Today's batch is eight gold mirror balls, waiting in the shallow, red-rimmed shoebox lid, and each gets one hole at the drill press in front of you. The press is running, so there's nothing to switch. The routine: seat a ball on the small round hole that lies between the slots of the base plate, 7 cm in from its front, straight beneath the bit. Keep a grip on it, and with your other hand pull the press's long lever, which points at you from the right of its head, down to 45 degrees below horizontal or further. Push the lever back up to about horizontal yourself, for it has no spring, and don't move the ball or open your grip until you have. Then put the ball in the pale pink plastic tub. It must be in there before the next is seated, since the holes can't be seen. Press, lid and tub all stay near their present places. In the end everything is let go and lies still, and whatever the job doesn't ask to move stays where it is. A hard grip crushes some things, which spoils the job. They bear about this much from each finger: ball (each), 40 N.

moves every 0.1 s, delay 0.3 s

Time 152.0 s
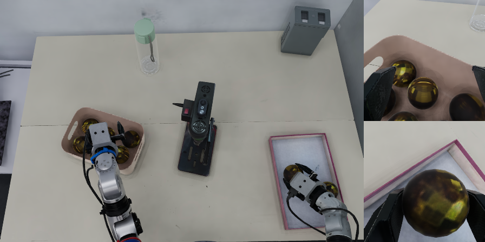C568 R585754312459552575557451566057e594716235 L445736341485541590599499517080e462735265

R428491490523486487490 L534495486507524500500
R425499488521487486490 L534497484507524499500
R426502487521486486490 L536498480507523499500
R427502486521485485490 L537499477507523498500
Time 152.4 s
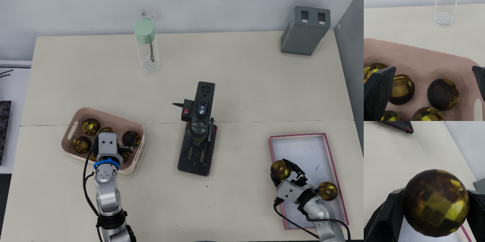C568 R563745312451531581539425553057e593718232 L458737335515535592599499484080e458739256

R430504486521483486490 L540500473506523498500
R432505485520482486490 L542502470506523498500
R436505485519481488490 L543504467506522498500
R438506484519480489490 L544505465505522498500
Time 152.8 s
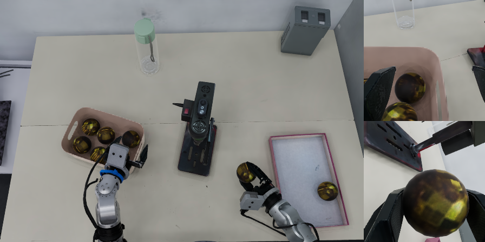C568 R538746310440521578516408537057e589725235 L472738326542529586590498457080e456742246

R446506486517481491490 L545506463505521498500
R454508487515482491490 L545507462505521497500
R467507489510487494490 L545508462504521497500
R477505490506491497490 L544508463504520498500
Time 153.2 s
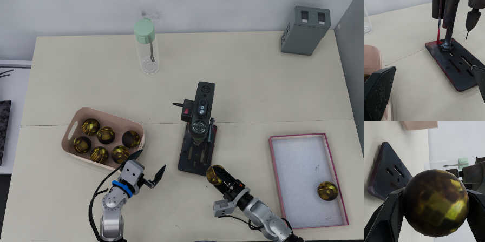C568 R518746308426513566497401516057e584731242 L487741312564523573575498434080e457744237

R488503493503495499490 L544509475503516498500
R493500495501497500490 L544511488503512499500
R495499496 L538512504501506501500
R495498496 L530514514
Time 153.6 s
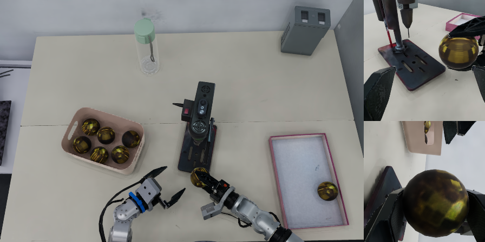C568 R511748307421513560490401508057e581733246 L502743301580517557559497419080e459746232

R496498496 L522513515
R496498496 L516513513498499502500
R496498496 L507511508498499502500
R497498497 L500508504
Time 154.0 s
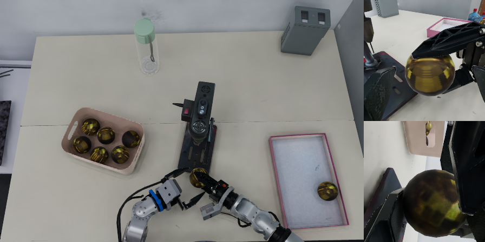C568 R511748306421513560490401508057e581733246 L515745303584515552553499415080e463747235

R498498499 L497506502
R499499499 L497504502
L496504502
L496503502
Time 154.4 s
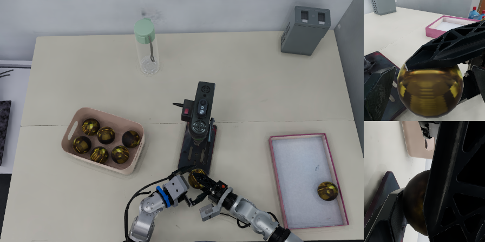C568 R510748305420512559491401508057e581733246 L518746304584516551552498415080e465748238

L497503501
L497502501
L498501501
hold
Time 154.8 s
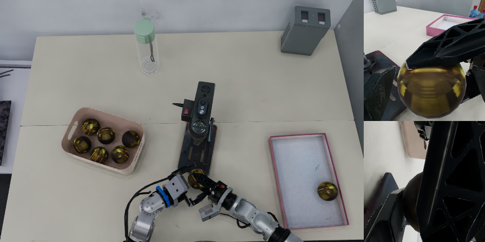C568 R510747305420512559491401508057e581733246 L518747305584517552553498415080e465748238

hold
hold
hold
R501501500500500500505 L500500500500500500469
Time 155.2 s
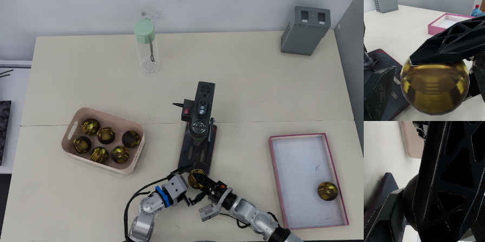C568 R510747305420512559491401508057e581733246 L517747305583518552553498415081e465748238

L500500500500500500469
L500500500500500500482
L500500499500500500494
L500500500500500500494
L500500500500500500494
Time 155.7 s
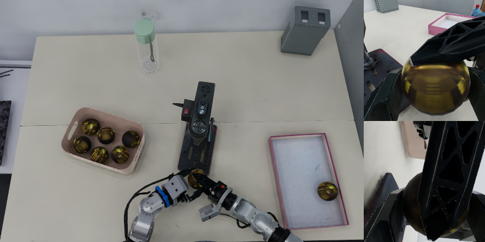C568 R510747305420512559491401508057e581733246 L517747305583518552553498416057e465748238

L501500500500500500504
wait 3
R500500501500500500525
R500500501500500500525
R500500500500500500515
hold
hold
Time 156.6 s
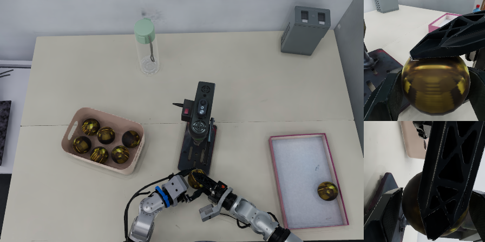C568 R510748305420512559491401508079e581733246 L517747305583518553554498416057e465748238

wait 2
R510499493 L495504508500499501500
R520498486 L491507517499497501500
R527482484503502498500 L484514530499495502500
R527466485505503497500 L478519539498493503500
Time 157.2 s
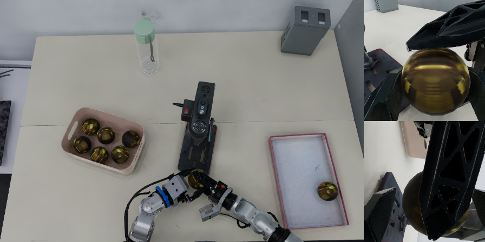C568 R511748305420513559491401508081e582732245 L517747305583518553554498416057e465748239

R519445497507506494500 L480522542498493503500
R510432507509508492500 L482523542497493503500
R500430516508508492500 L495520535498494503500
R496437520507508492500 L506517528498495503500
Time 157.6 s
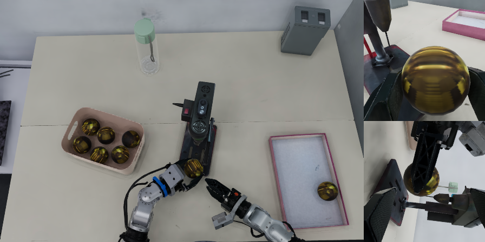C568 R522737300425516564482402504081e589725241 L512753320579521558559499420057e467746247

R487462525503506495500 L512513520499497502500
R480484527500504498500 L512509515
R481502525498503499500 L507506510
R487507522498503498500 L504504506
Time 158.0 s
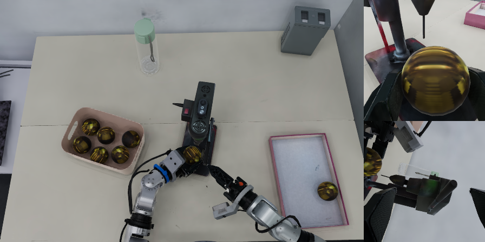C568 R519716306430515570474403495081e589721247 L515758328576524561563498422057e470745254

R495506513499503498500 L501503503
R499503508 L500504502
R502501504 L499504501
R501500504 L499503501
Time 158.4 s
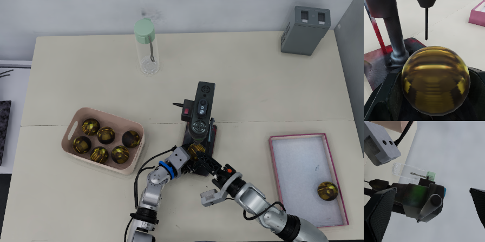C568 R513717313431517570474403498081e584723257 L517760330576524561563498422057e472744256

R501499503 L499503501
R501499503 L499503500
R501499502 L499503500
L499503500
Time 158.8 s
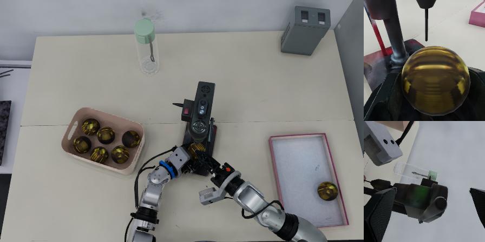C568 R513717313432518571473404498081e583723257 L517760330576523561563499422057e472744257

L499503500
L499503500
L499503500
L499502500
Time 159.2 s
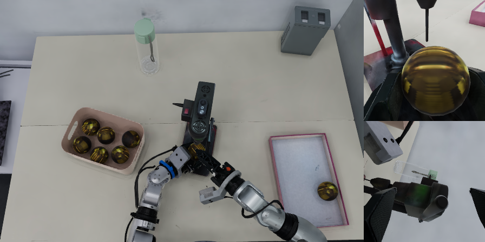C568 R513717314432518571473404498081e583723257 L517760331576523561563499422057e472744257

R500499500500500500460 L499502499
R500499500500500500460 L499502499
R500500500500500500460 L499502499
R500500500500500500468 L499502499
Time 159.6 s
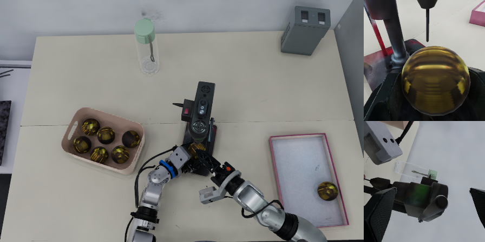C568 R513717314432518571473404498057e583723257 L517760331576523561563499422057e472744257

R500500500500500500481
R500500500500500500493
hold
hold
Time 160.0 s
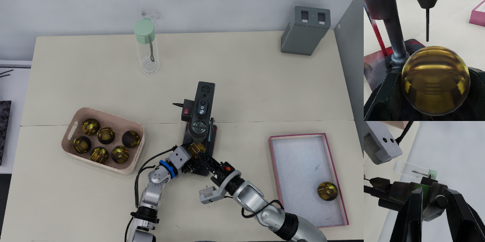C568 R513717314432518571473404498017e583723257 L517760331576523561563499422057e472744257

hold
R500506500503499499500
R500511500507499498500
R499521501513498495500
R500529502517498493500
R500533504520498492500
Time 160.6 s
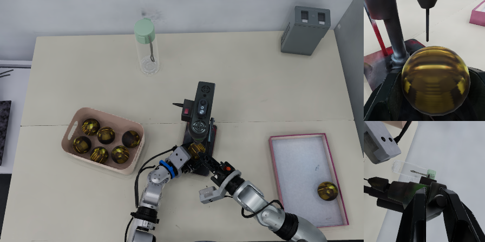C568 R513717314432514571473404494016e583724257 L517760331576523561563499422057e472744257

R500533505521498491500
R500533508521498491500
R500533509520498491500
R501531511519499491500
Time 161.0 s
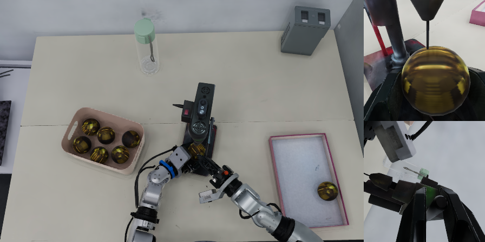C568 R513726316431503572466411471016e582727254 L517760331576523561563499422057e472744257

R502529513519499491500
R502526513517499491500
R502522512516500492500
R502516508511500494500
